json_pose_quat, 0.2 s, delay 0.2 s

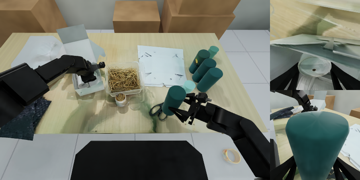R 427 -146 151, 52 81 -26, 84 -54 -1, 65. L 652 278 36, 36 2 -93, -87 -36 -34, 57. Base. Camera 220 24 612, 50 -1 -86, 0 -100 1
{"right": {"position": [0.427, -0.146, 0.151], "rotation": [0.296, -0.698, -0.375, -0.534], "gripper": 0.065}, "left": {"position": [0.652, 0.278, 0.036], "rotation": [0.110, -0.813, 0.553, -0.144], "gripper": 0.057}, "base": [0.000, 0.000, 0.000]}

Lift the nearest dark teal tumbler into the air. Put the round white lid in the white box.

{"right": {"position": [0.434, -0.049, 0.170], "rotation": [0.361, -0.637, -0.467, -0.496], "gripper": 0.054}, "left": {"position": [0.653, 0.278, 0.037], "rotation": [0.111, -0.814, 0.552, -0.145], "gripper": 0.067}, "base": [0.000, 0.000, 0.001]}
